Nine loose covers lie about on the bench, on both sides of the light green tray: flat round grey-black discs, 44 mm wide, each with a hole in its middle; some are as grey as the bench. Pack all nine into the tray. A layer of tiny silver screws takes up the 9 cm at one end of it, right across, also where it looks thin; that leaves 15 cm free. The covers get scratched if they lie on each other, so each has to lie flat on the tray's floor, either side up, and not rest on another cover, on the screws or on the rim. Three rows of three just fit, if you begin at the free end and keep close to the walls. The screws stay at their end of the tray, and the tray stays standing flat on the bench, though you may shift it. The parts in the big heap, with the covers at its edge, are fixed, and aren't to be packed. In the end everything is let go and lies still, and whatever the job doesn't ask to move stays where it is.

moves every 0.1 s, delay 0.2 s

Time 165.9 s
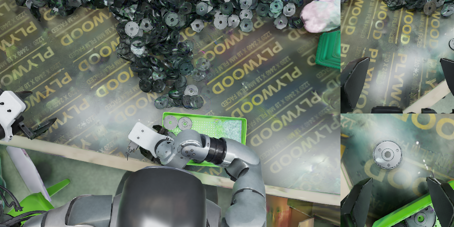C584 R489709256460588527555499584058e546670241 L430671274552570549569499428081e421643207

R491504503500498500500
R491503502
R491502503
R491502502
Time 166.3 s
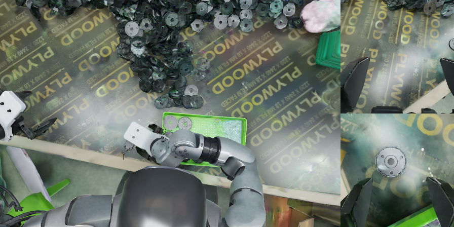C584 R486712257460588526553499585058e544670242 L430671274552570549569499428081e421643207

R492502502501499501500
R493501502
R493501503
R493500502
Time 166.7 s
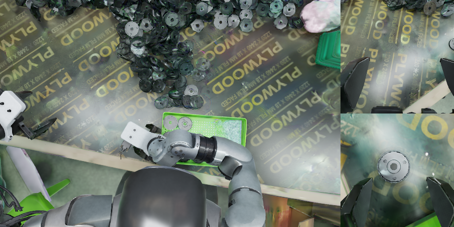C584 R484713257460588525552499585058e542670242 L430671274552570549569499428081e421643207

R493500502501499501500
R493500502
R495500503
R494500502
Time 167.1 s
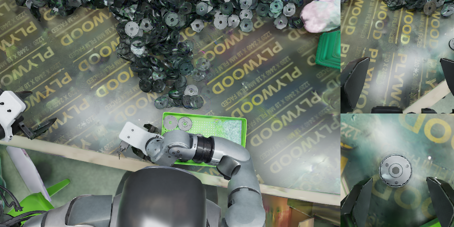C584 R482714257459588525551499586058e541670242 L430671274552570549569499428081e421643207

R494500502
R494500502
R494500503
R493500502
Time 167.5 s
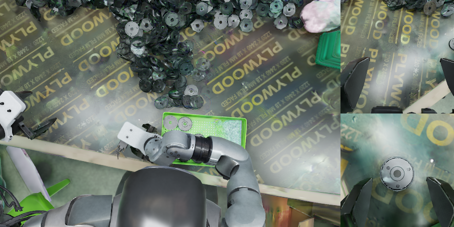C584 R481715257459588525551499586058e541670242 L430671274552570549569499428081e421643207

R493500502
R495499502
R496498502
R497497502
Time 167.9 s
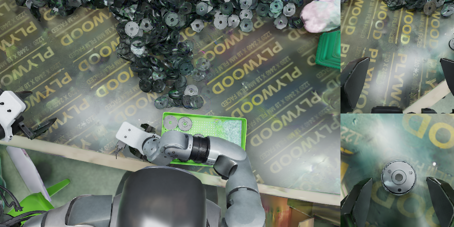C584 R480715257459588525551499586058e539670242 L430671274552570549569499428081e421643207

R497497502
R497497502
R498498502
R498499501
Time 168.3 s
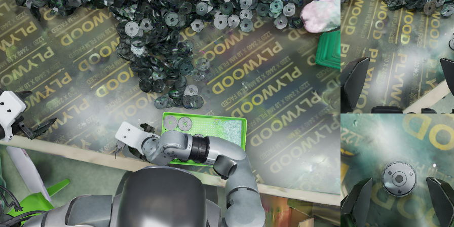C584 R480715257459588525551499586058e539670243 L430671274552570549569499428081e421643207

hold
hold
hold
hold
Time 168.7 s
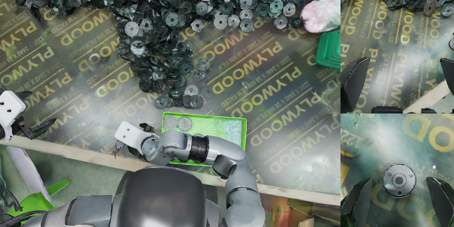C584 R479715258459587526551499586058e539670243 L430671274552570549569499428081e421643207

R501505500
R502511499
R502511499
R503511498
R502509498
R503508497
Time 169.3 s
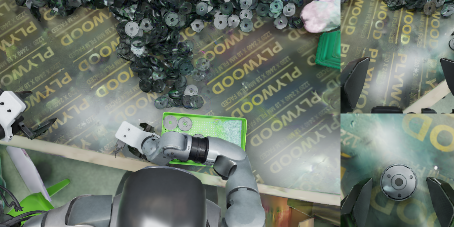C584 R479717258458587526551499586058e539670242 L430671274552570549569499428081e421643207

R503506498
R503504498499499499470
R503504498499499499470
R503504498499499498481
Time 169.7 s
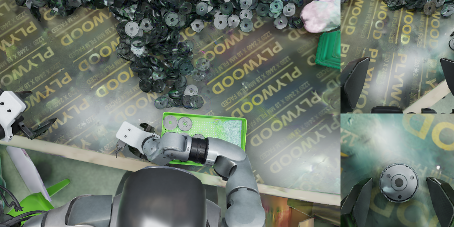C584 R479719258458587526551499586053e539670242 L430671274552570549569499428081e421643207

R503504498500500498487
R503504498500500498487
R503503498500500499487
R503497497
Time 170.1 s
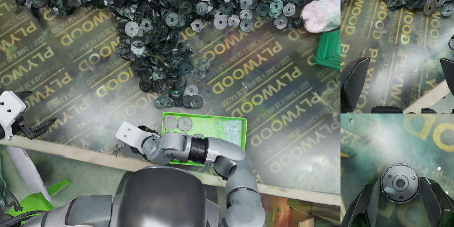C584 R479719258457587526551499586042e539670242 L430671274552570549569499428081e421643207

R503490497
R509480498499501499490
R513472500
R527469503499503500490
R537468504498504501490
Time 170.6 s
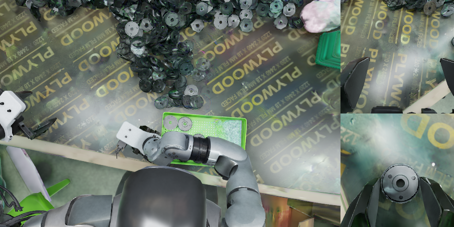C584 R480716258459587526551498586042e540670242 L430671274552570549569499428081e421643207

R532476503499505501490
R519483500499504502490
R513492499499504502490
R516497501499505501490
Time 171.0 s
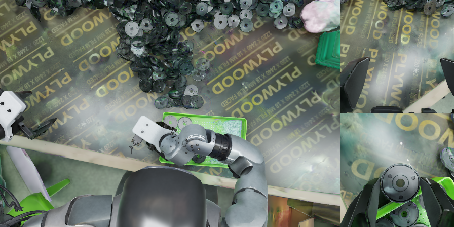C584 R492707260462588529557497582042e549668242 L430671274552570549569499428081e421643207

R517499502499506500490
R516499502499506500490
R516500502500506501490
R516500502500506501490
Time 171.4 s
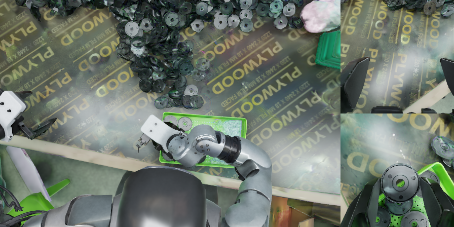C584 R497705260462588530561499579042e553668240 L430671274552570549569499428081e421643207

R516500504500506501490e516495494
R515499504500506501490e515494496
R516500503500506501490
R514501501500505501490
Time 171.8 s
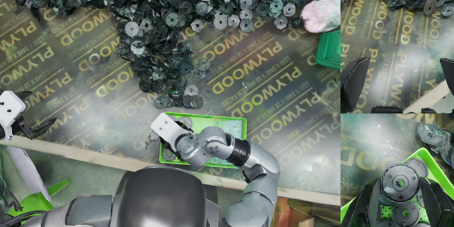C584 R504705262465587534568498574042e558668237 L430671274552570549569499428081e421643207

R516501503500506500490
R516500504500506500490
R517500504500506500490
R517500503500506500490
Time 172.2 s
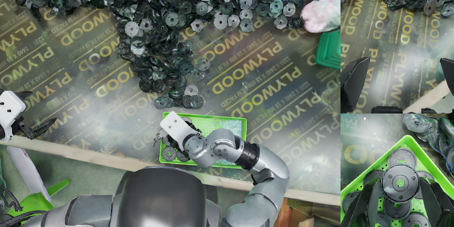C584 R509706262467588535572499569042e563666235 L430671274552570549569499428081e421643207

R517501504501506501490
R516501504501506501490
R511500503501504500490
R510499503500503500490
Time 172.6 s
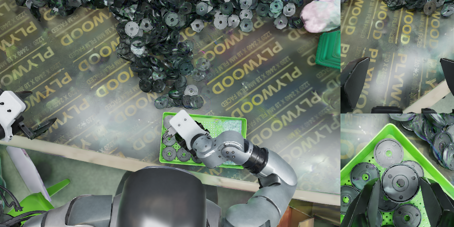C584 R515706263470588537577500564042e566665232 L430671274552570549569499428081e421643207

R511500502
R513501502500503500490
R511500502501503500490
R510500502
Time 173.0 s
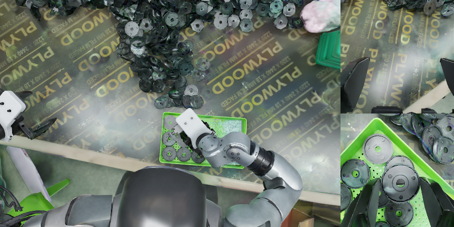C584 R518706263471588538579500562042e568664230 L430671274552570549569499428081e421643207

R510500503500502500490
R510500502
R509500502500503500490
R509501502
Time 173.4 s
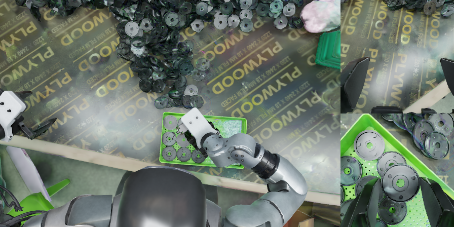C584 R521706264471587539580499560042e570663228 L430671274552570549569499428081e421643207

R507501502
R508500502
R507500501500502499490
R507500501
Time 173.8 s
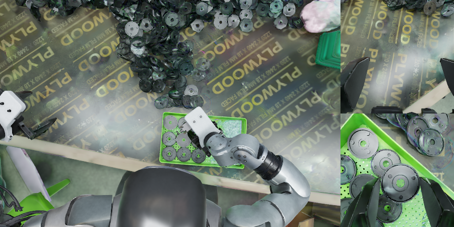C584 R523707265472587539581500558042e572662227 L430671274552570549569499428081e421643207

R507501500
R507501500500502500490
R507501501
R507500502
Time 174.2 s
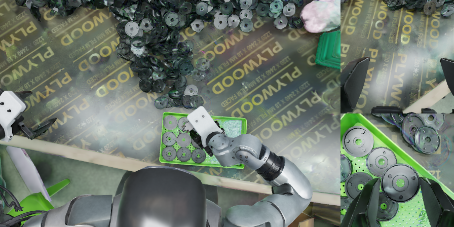C584 R525707265473588540582499558042e572662226 L430671274552570549569499428081e421643207

R507500501500502500490
R508500501
R507500501
R506500501
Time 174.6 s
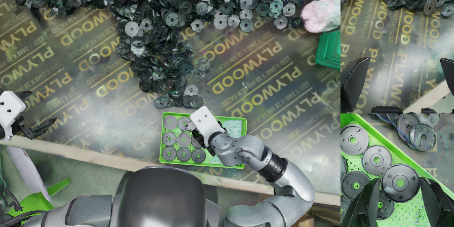C584 R526707265473587540583500556042e573661225 L430671274552570549569499428081e421643207

R504500501
R503500500
R503500500
R503500500
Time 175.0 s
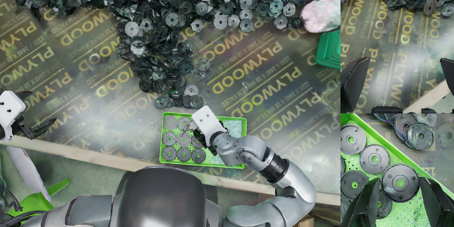C584 R527707265473587540583500556042e574661225 L430671274552570549569499428081e421643207

R502500500
hold
hold
hold
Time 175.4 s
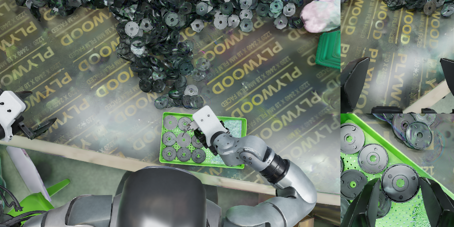C584 R528707265473587541583500556042e574661224 L430671274552570549569499428081e421643207

R500506500
R500512500
R500517501
R499519500
R499514500
R499511499
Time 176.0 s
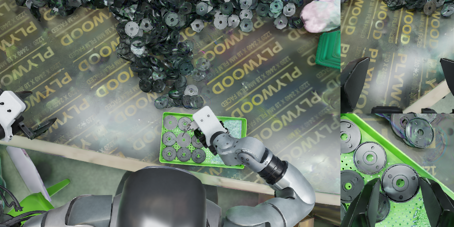C584 R528711266473587541583500555042e574662224 L430671274552570549569499428081e421643207

R499510499
R499509499
R499507499
R497503498
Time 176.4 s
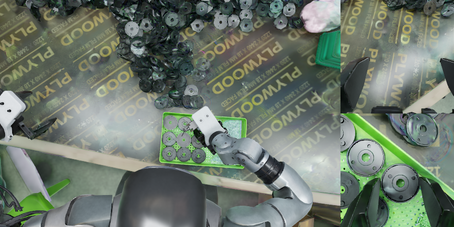C584 R528714266474587541584499555042e573663223 L430671274552570549569499428081e421643207

R495501497
R495500497499500500514
R496501497499500500509
R497501497499499500505
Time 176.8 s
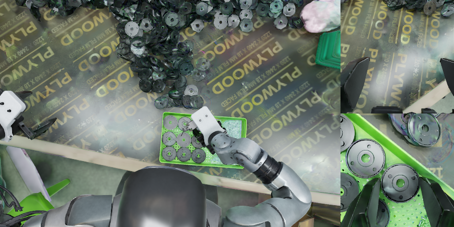C584 R528715266473587541584499555043e572664223 L430671274552570549569499428081e421643207

R498500498
R498500498
R498501498
R499493498
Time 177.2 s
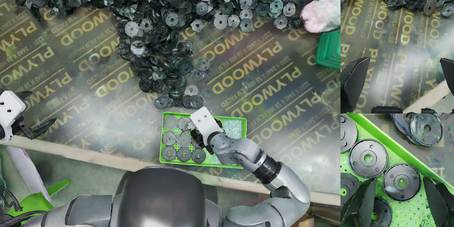C584 R527715266473587541584500555050e572664223 L430671274552570549569499428081e421643207

R499486499
R500475499500500501504
R502469501
R516465500504500503531
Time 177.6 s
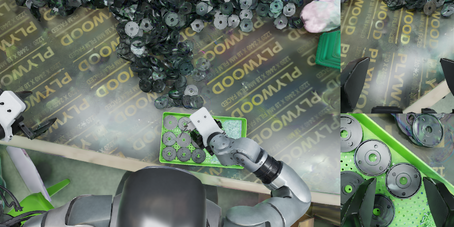C584 R527712265473587540583500555051e573663223 L430671274552570549569499428081e421643207

R528464500507500505529
R538463502510500506517
R536459507512500507500
R522469510510499505500
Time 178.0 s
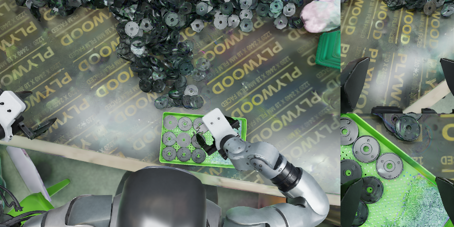C584 R535702263472586542584500554080e579655219 L430671274552570549569499428081e421643207

R507479513509499503500
R497489511506499503500
R501496505
R502498503
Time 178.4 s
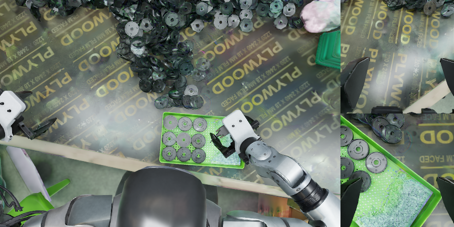C584 R541694264467581549584501555081e583644210 L430671274552570549569499428081e421643207

R503499503
R503500502
R502500502
hold
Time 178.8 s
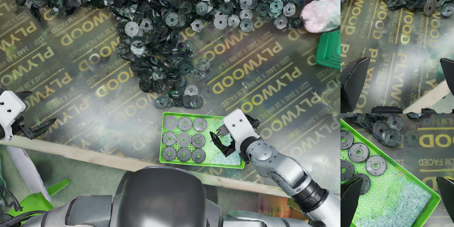C584 R541693265467580550583500555081e583644210 L430671274552570549569499428081e421643207

hold
hold
hold
hold
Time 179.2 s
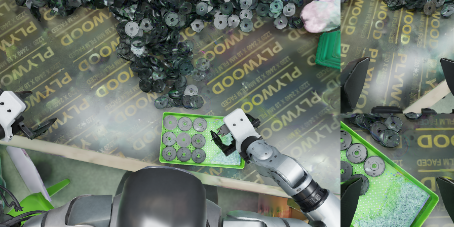C584 R542693265467580551584500555081e583644210 L430671274552570549569499428081e421643207

hold
hold
hold
hold
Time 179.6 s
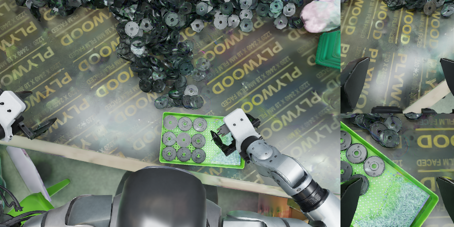C584 R542693265467580551584500555081e583644210 L430671274552570549569499428081e421643207

hold
hold
hold
hold
